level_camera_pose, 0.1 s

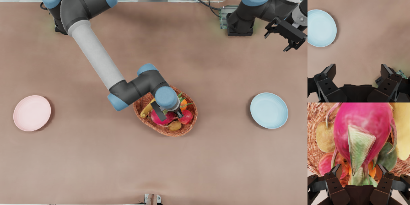R 99 973 267, 22 97 13, -52 0 86, 66. L 502 745 481, -2 100 0, -74 -1 67, 85. Camera 1084, -1 96 29, 100 1 0
R525743317522597513448500586066 L626686370498600500426499567085

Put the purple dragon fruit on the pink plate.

R525743317522597513448500586026
